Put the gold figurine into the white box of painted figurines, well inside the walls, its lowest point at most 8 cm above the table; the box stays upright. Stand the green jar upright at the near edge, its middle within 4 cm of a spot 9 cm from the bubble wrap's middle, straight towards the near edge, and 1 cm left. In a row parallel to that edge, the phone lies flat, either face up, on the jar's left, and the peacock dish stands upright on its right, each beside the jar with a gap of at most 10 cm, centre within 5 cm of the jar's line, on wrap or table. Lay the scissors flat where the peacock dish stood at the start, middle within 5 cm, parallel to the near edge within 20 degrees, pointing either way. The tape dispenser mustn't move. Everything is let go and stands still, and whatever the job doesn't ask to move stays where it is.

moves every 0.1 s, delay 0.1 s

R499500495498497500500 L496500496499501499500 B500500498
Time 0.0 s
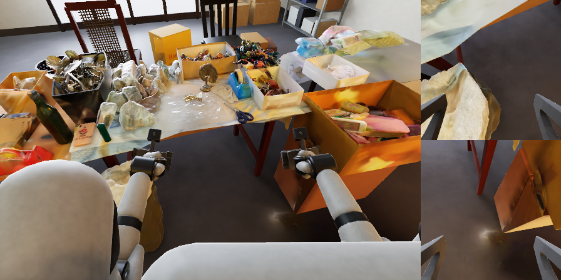C546 R584660383511567573598481503089e577605268 L446660382485566573598521501089e457606265

R495499492497494500500 L492500491498502499500
R493497485495489500500 L486501484497504499500
R489500478492485500500 L481502479496504498500
R490500473491483500500 L477503474495505497500
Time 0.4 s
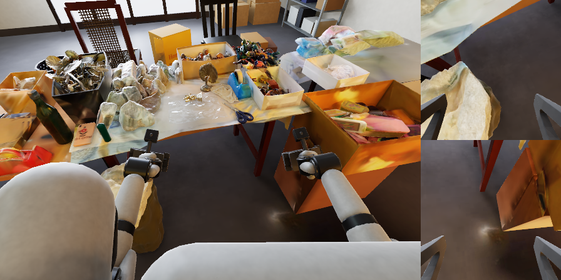C546 R584658380505571571597480513089e582604265 L443659379490568573598519496089e453605262

R491500472490482500500 L476501472495506497500
R490500471490481500500 L474501470494507497500
R490499471490482499500 L474501470494507497500
R491499471490482499500 L474501471494506497500
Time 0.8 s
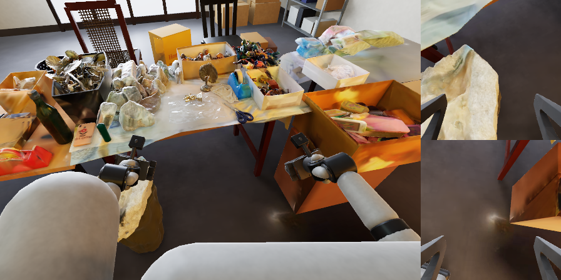C546 R581658370490579560590482538089e594599261 L435658369500572569598514486089e444603253

R490499471490482500500 L476501471495506497500
R491498471490482499500 L477501470495507497500
R491497471490482499500 L476501470495507497500
R490496474491483499500 L478499474495507497500
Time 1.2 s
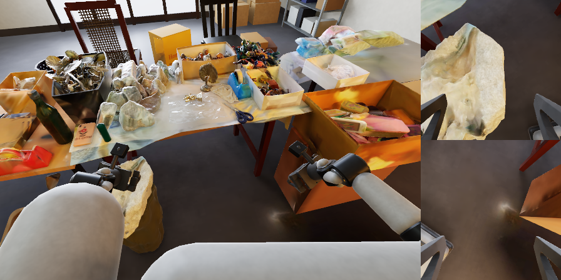C546 R578659358479587545578487561089e605591258 L426658357509577563597508476089e436599245

R493495479492485500500 L481498478496506497500
R493496484494488500500 L486498483498505498500
R494496487495489500500 L489499486498504499500
R491496487496490500500 L492500488498503498500
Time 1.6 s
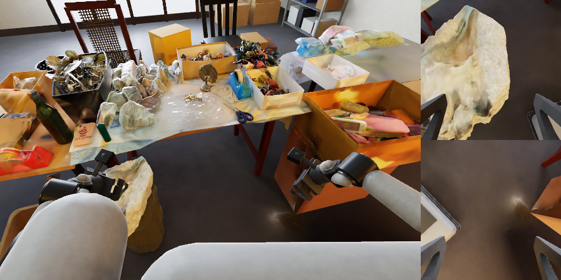C546 R576658350474591531566493575089e611584259 L419658349516580558595504468089e430595240

R493496488496491500500 L491498491499502498500
R493496491497493501500 L492498493499502499500
R495496494498495501500 L495500494
R494497495498495501500 L495500495
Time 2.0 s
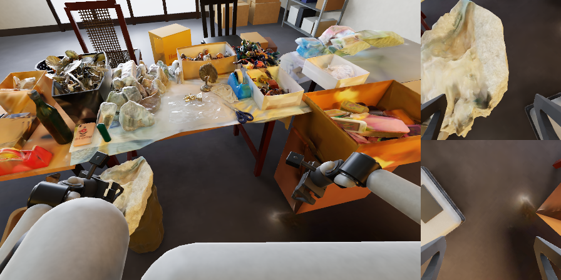C546 R575658346472593524559497581089e614580260 L417657346519581556594502465089e428593238

R493497494498495501500 L494499495500501499500
R494497494498495501500 L493499494499502498500
R495497495498495501500 L493499495
R494498497499496501500 L494500496
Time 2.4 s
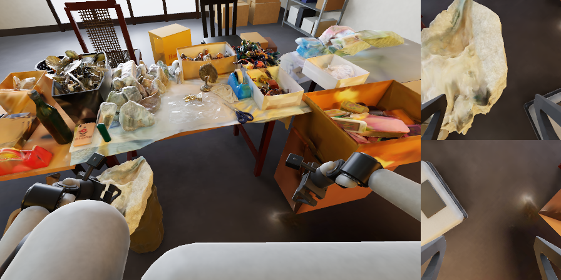C546 R574658344471594520555499584089e615578260 L415657344522581555593500463089e427592237

R495498499 L497501498
R496498499 L498501499
R496498499 L498500500
R495498499 L498500500
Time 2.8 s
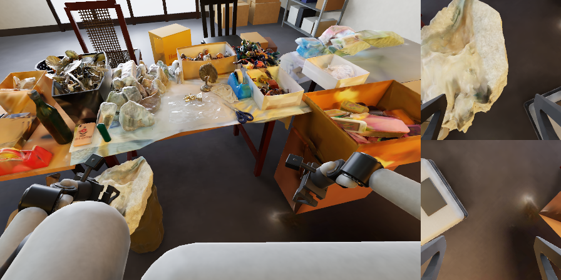C546 R574657344471594519553499585089e615577260 L415657343522581554593500463089e427592236

R494498499 L498500500
R495499499 L498500500
R498499499
hold
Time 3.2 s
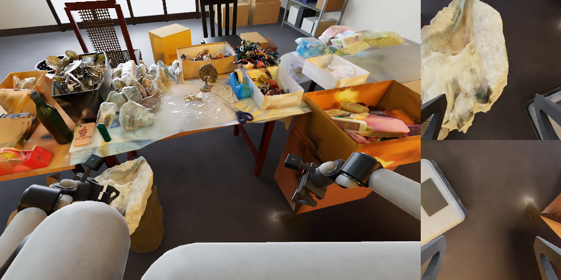C546 R573657343470594519553499585089e615577260 L414657343522581555593500463089e427592236

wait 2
B505499503
B510498506
B514497508
B518495509
B519495510
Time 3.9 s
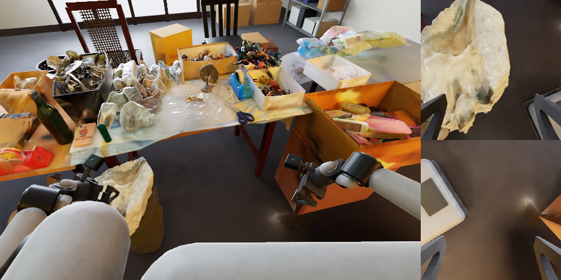C546 R573657344470594519552499585089e615577261 L414657343522581555593500463089e427592236

B519494511
B519494510
B519494511
B519494511
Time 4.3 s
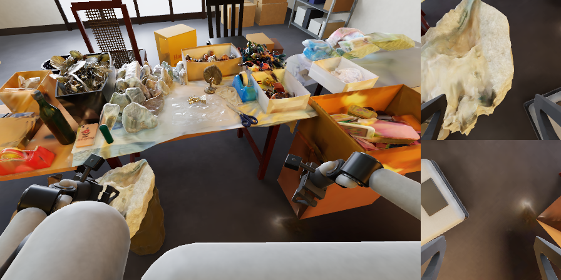C546 R569652342471594519554499584089e610572258 L410652345523581554592500461089e421587238

B519494511
B519494510
B519494510
B519495510
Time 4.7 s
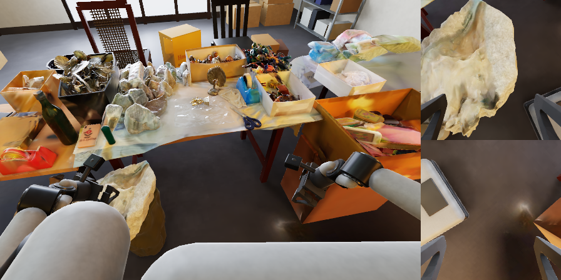C546 R572655344470594519552499585089e614575260 L413655344522581555593500463089e426589237

B519495510
B519495511
B518494511
B518494511
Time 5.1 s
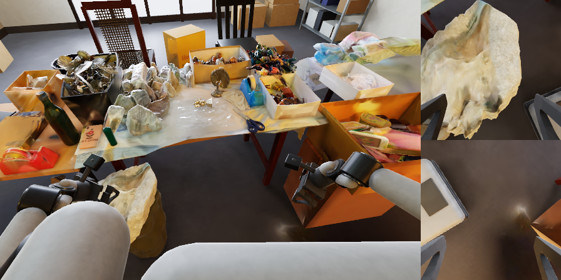C546 R572654347470594519552499585089e614574264 L413654347522581555593500463089e426589240

B518494510
B519494510
B519494510
B519494510
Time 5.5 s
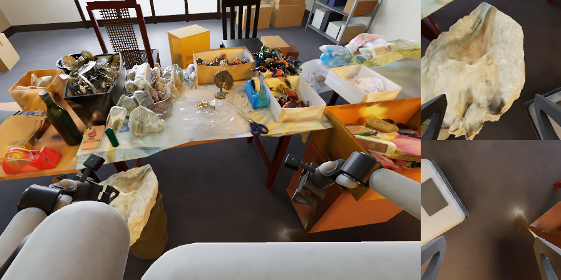C546 R571655343471594519553499585089e612575259 L412655344523581554592500462089e423590237

B519494511
B519494511
B519494511
B519494510
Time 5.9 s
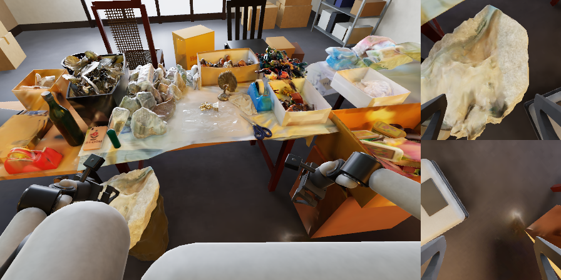C546 R574655342470594519553499585089e615575258 L415655342522581554593500462089e427590235

B519494510
B519495510
B519495510
B519495510
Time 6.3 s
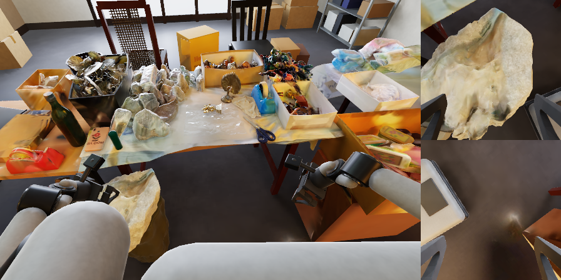C546 R571656343470594519552499586089e613577260 L412657342522581555593500463089e425591236

B518494511
B518494511
B518494511
B519494511
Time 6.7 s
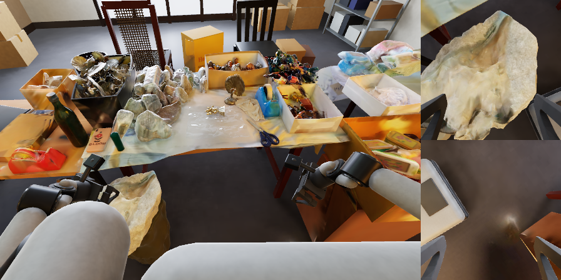C546 R571655342470594519552499585089e614576259 L412656341522581555593500463089e426590234

B519494510
B519494510
B519494510
B519494511
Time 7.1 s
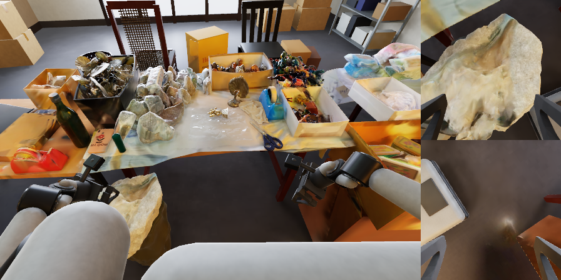C546 R571657342471594519553499585089e611577258 L412657344523581554592500462089e423591237

B519494511
B519494510
B519494510
B518494510
